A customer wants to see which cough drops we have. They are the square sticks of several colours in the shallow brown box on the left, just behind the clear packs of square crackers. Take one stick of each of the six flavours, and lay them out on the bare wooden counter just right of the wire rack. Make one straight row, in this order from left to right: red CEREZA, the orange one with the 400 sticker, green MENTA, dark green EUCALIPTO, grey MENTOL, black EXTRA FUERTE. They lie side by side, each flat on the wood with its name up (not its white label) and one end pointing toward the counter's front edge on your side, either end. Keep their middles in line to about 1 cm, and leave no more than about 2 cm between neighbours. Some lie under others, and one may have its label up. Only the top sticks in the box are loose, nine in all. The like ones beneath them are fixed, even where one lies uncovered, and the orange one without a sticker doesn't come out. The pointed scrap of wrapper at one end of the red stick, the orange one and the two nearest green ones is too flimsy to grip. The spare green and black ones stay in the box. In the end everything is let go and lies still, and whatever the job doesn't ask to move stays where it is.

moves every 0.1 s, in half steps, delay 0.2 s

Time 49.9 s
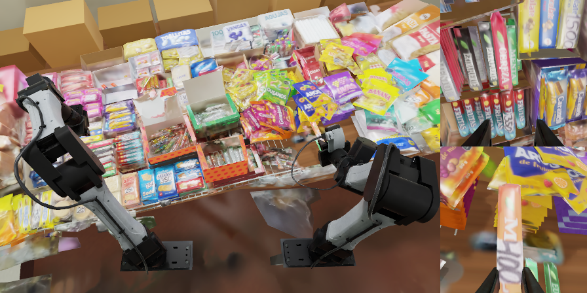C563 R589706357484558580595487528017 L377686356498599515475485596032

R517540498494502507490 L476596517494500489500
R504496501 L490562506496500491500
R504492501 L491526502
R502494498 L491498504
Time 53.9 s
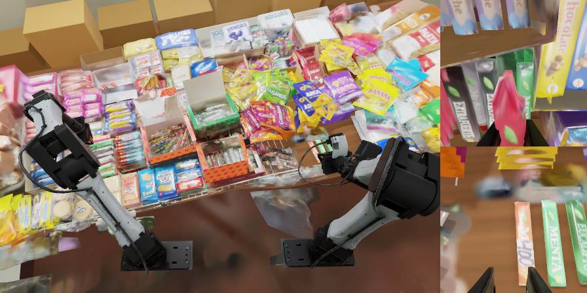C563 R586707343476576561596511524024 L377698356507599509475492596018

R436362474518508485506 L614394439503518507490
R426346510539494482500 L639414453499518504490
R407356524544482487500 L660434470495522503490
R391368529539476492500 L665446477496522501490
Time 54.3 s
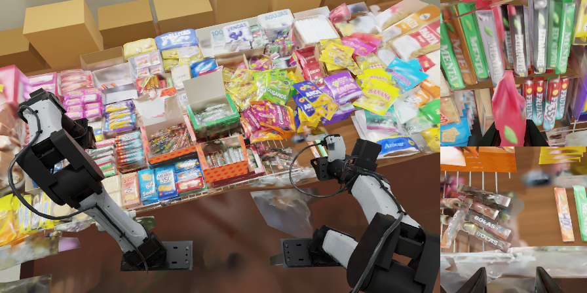C563 R572684335480574564597505526035 L394683344507599508483493598018

R366388523531468499500 L662452479497522503490
R344406510524460503500 L661452478497520503490
R331422495517452506500 L658452480497522503490
R326424488515448507500 L656454481500522502490
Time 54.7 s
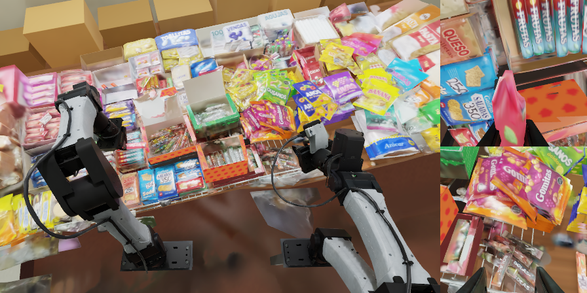C563 R548667338464562569587496549035 L424679341511599501501499600018

R326434482509448506500 L654458479500524502490
R327442478505450503500 L653458477500526502490
R334446480505454503500 L653458485502530502490
R339444485505460503500 L653456495506534501490
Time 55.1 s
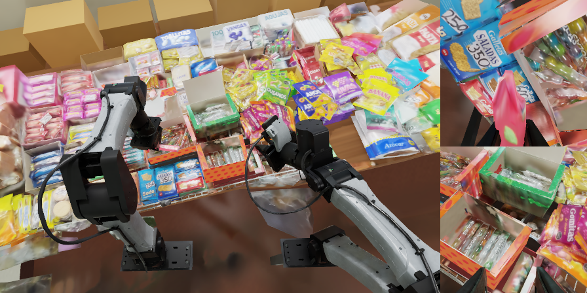C563 R518658334440558554564496576035 L452675338510599493521505598018

R395472495500478500500 L658452519517538498490
R448500505497492497500 L662458534519542496490
R484514509 L607470526513526497490
R490514508497504497500 L549476517509510498490
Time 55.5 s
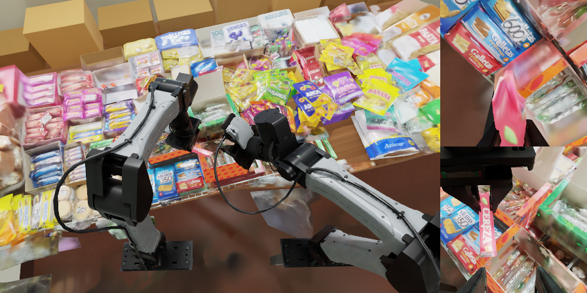C563 R498655332431559541549496587035 L479671338509599493545502589018

R492502507 L508476510507498497490
R493496505 L502474511509496498490
R493490503 L502474511509496498490
R493490503 L502474511507496497490
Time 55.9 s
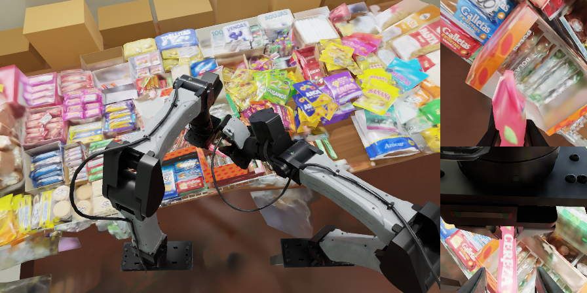C563 R498658333432562540549497587035 L486672338508599493551501586018

R493488503 L500476508507496497490
R493490503 L499484506506498499490
R495488503 L498490502
R497490503 L498490502
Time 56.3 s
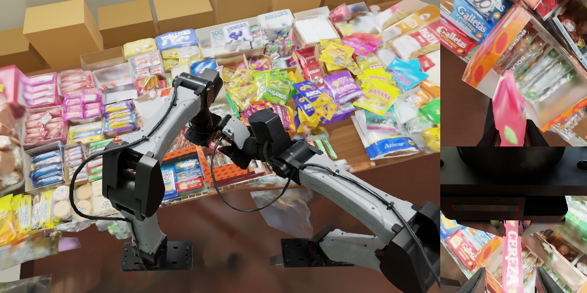C563 R497658332433562540550497587035 L486670340509599495550500587018

R497492503 L498490502
R498496502 L498490502
L498492502
L498494502
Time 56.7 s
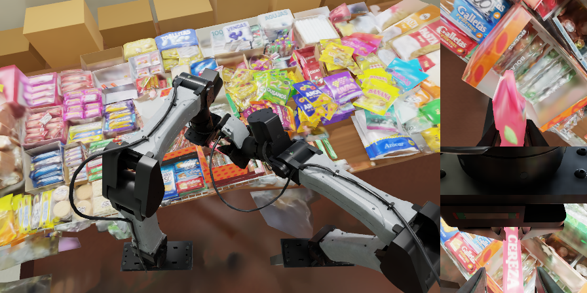C563 R497657333433561541550497586035 L486669340509599496550499587018

hold
hold
hold
R499534504493498494500
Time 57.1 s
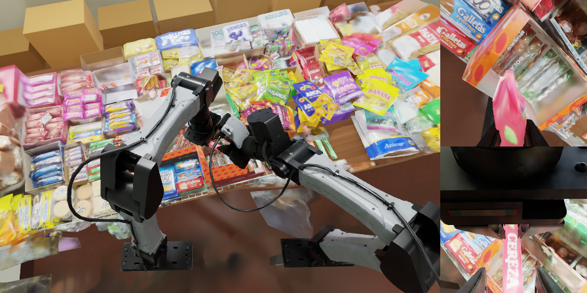C563 R497657333433561542550497586035 L486669340509600497550498587018

R499570506486496489500
R501576506483496486500
R502564500486496489500
R503534497493496494500
R503518495497496497500
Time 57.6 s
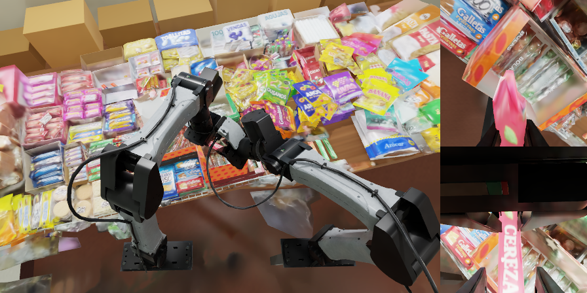C563 R496666334436568537550500587035 L486669340509600497550498587018

R505512495
R505512495
R505510495
R503510495
R503510495
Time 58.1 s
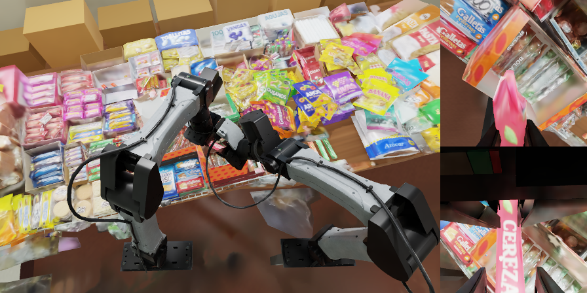C563 R496667334437568537550500587035 L486669340509600497550498587018

R505510495
R505508495
R507508497
R507508497498502500464
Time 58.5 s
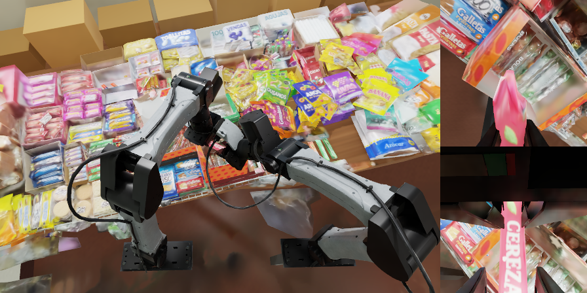C563 R495667334436568535548500588035 L486669340509600497550498587018

R506508499498502500464
R503508497498500500483
R503506497498500500483
R503506497498500500483 L502500500500500498524
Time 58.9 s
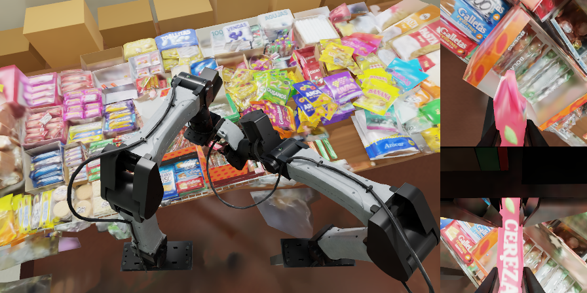C563 R496667334436568536548500588018 L486669340509600497550498587017

R503506497 L502500500500500498524
R541500493504504499490 L476476515504500499518
R575482492514508501490 L452452530510500500500
R622466515534522505490 L400464537518492500500
R642450542551532509490 L359490534522484503500
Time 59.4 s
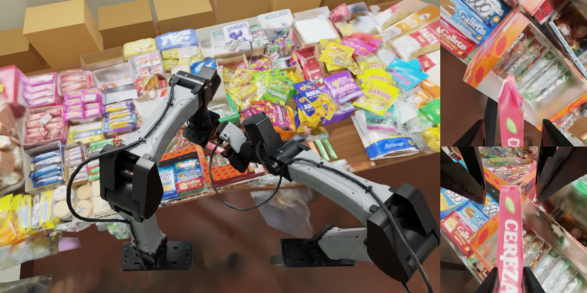C563 R503671332439570536551501586018 L483665342510600499548496588040

R653410577576540517490 L327514521521480507500
R656378592592542518490 L322534510516478512500
R659408570580540510490 L323544495508476510490
R659466539555538500490 L325546486502470509490
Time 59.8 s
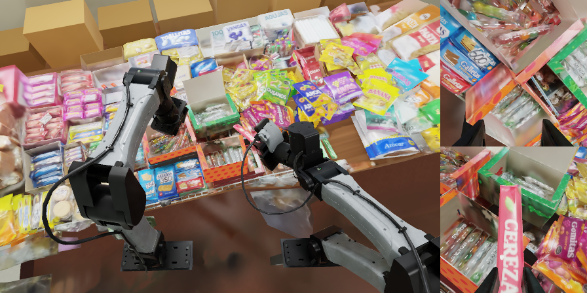C563 R529659345446542573572478566018 L456662350509598518532480593040

R654550526520536494490 L326546480501466506495
R647592531499534494490 L331546479501464504500
R632638533478530499490 L327544484503458503500
R620660531466526505490 L326548490506456501500
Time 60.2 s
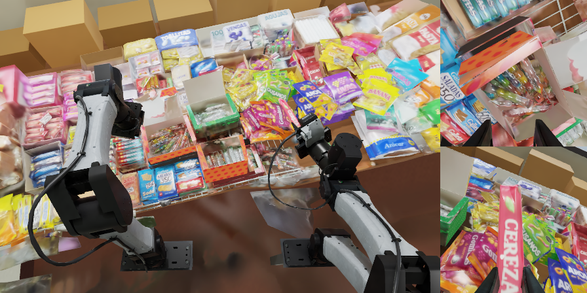C563 R559661353469524592586466538018 L424665350500597526509475596031

R599684516455522510490 L333562487498456498500
R583698506448518515490 L338566482495458495500
R572688506451518518490 L373584462485466486500
R577668515460518516490 L407604438476472478500
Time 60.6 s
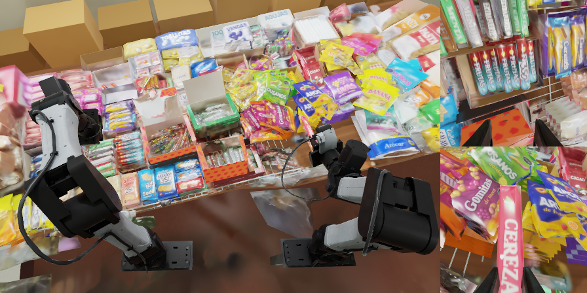C563 R577696353481550584593483531017 L393671347490596528482471594031

R553594522482510508490 L435618461475482476500
R529532525 L444620492479490477500
R510488529507498495490 L469620510480498479500
R508482528509498496490 L491622504480502477500
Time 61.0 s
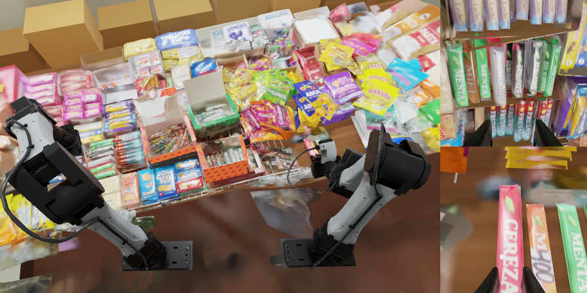C563 R586719351483565574597498525017 L377685340494599516465483592031

R509484525509498496490 L504590499485504482500
R507486524507498495490 L507556497490502488500
R506488520507498497490 L506528499495502493500
R503492513 L506522499497502493500
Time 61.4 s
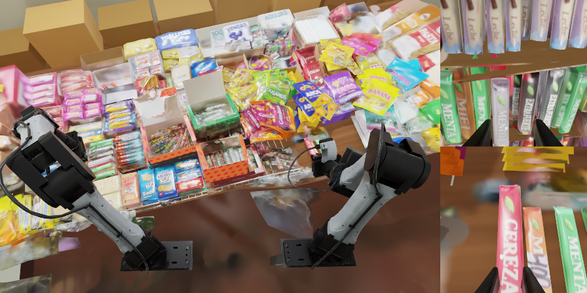C563 R586718353483564575597496525017 L375698341502600509464492593031

R499496506 L509526496497502493500
L509526496495502493500
L509526496495502493500
L507520495497502495500
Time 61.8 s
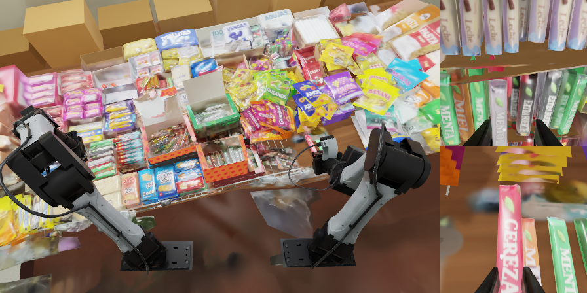C563 R587717355483563576597495526017 L375698341501600509464492593031

L504510499
L504502499
L504502499
L502502498
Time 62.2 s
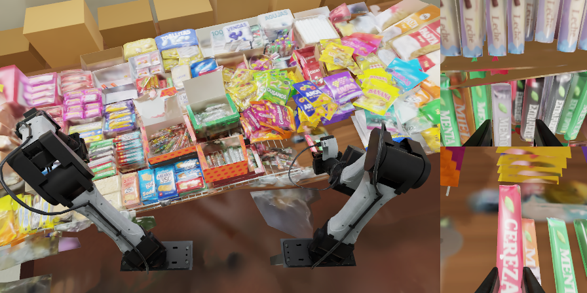C563 R587717355483563576596495526017 L376700341504600508465494593031

L503502497
L503502497
L503502497
L505502497
L503502497
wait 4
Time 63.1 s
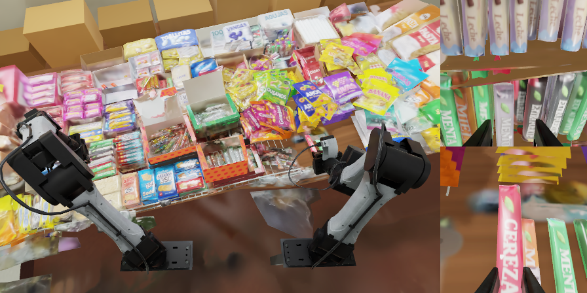C563 R587717355483563576596495526017 L376700340504600507465495593031

R497504497498500502490 L504516499497502495500
R493508496496502501490 L509536498493502492500
R493512494493502503490 L510550494490502490500
R493516492493502503490 L512558492488502489500
R494524489491502504490 L509542496492502492500
R491530484489502504490 L504524499495502495500
R492534482489502506490 L502512502
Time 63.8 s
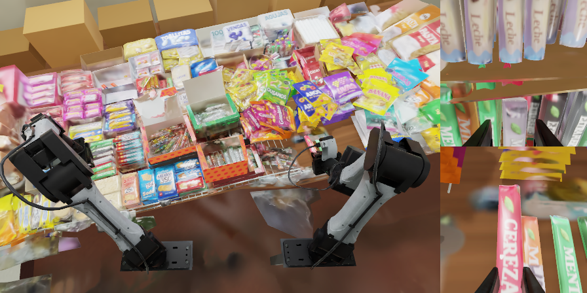C563 R586719354482564575596496526017 L378708338510600502465501594031

R490534479487502505490 L501508504
R491528484489502504490 L499506504
R494518489493502503490 L499504504
R495512493494502501490 L497502505
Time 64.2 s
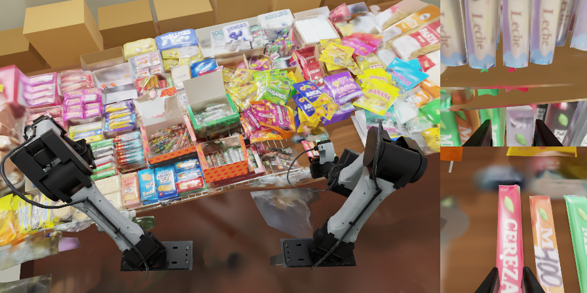C563 R585724351481567571596500526017 L378709338510599501466503594031

R497506495 L496500507
L497500505
L497500505
R500500498 L497502505503500503470
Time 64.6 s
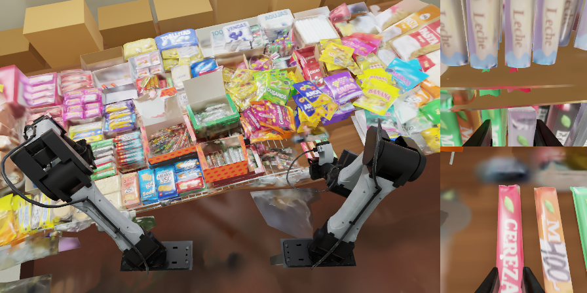C563 R584725351480568571596501526017 L378709338511599500466504594031

L499502506502500502470
L499488506503500503486
L494472507507500508486
R500498500500502500514 L489446512511500513486
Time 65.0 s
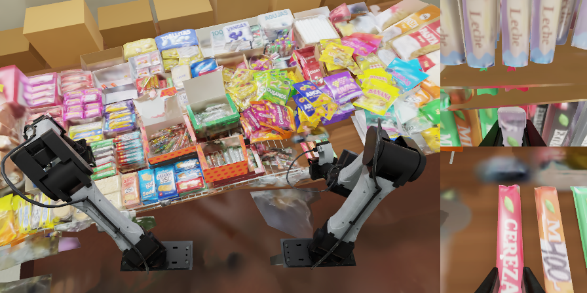C563 R584725351480568570596501526017 L378709338511599501466503594016

R498498502500500500508 L484422517516500518490
R496484509507498497505 L481398520520500521490
R500468518511496496500 L481382520523500524490
R507438532522496493500 L525370497515508516490
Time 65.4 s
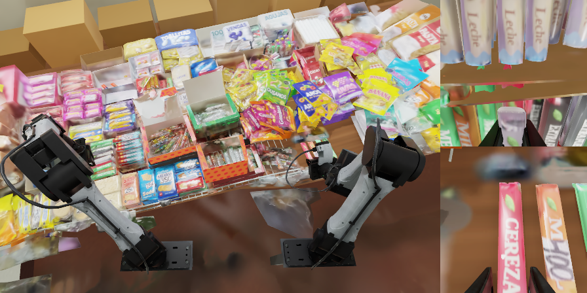C563 R584726350481570569597501526025 L377705340508600505466499594016

R512412546529496488500 L569362474505518507490
R499406504509500498500 L613374470499524504490
R484414460484504507500 L638396486501530506490
R467418407467514511500 L667430488495528503490
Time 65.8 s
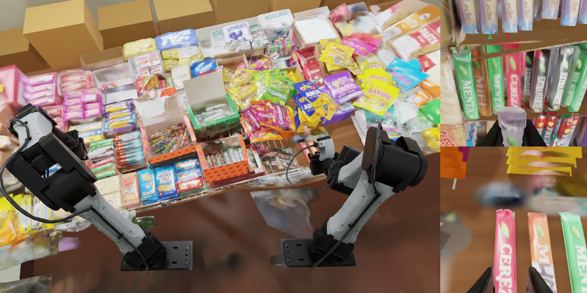C563 R584717354481567572596498527025 L384686338505600507471494596016

R456426375457520511500 L679452478490522498490
R450400403479516502511 L677464478488520499490
R454368451508510490511 L670466480492520500490
R436332510544494487506 L667466484493522503490
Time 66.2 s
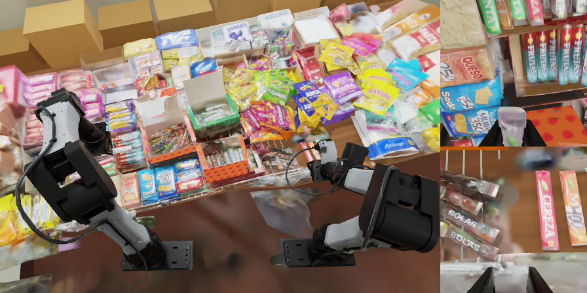C563 R575703333480583553597511520030 L414678337509600501491500600016

R417314543562482489500 L666466482493524503490
R379332547556464498500 L662466481494528501490
R349358532542452503500 L661468478494530501490
R326400507525442508500 L657466492500534500490
